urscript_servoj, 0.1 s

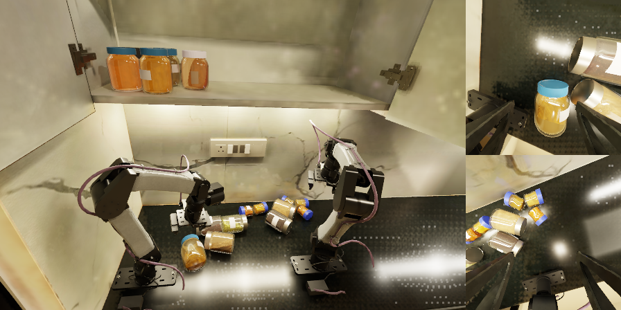R joints -20 70 70 -76 0 0, 220 -389 225, 23 -8 -97, -33 -94 0, 89. L joints -60 76 50 -70 -14 -76, 125 177 121, 16 21 -96, 27 -95 -16, 89. Camera -455 107 758, 87 -13 -47, -11 -99 6
servoj([-0.3470, 1.2268, 1.2157, -1.3178, -0.0001, -0.0065]) # right
rq_move(1) # right
servoj([-1.0394, 1.3293, 0.8773, -1.2244, -0.2450, -1.3179]) # left
rq_move(1) # left

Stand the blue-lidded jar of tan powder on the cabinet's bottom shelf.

rq_move(0) # right
servoj([-1.0331, 1.3175, 0.8583, -1.1609, -0.2593, -1.3152]) # left
rq_move(0) # left
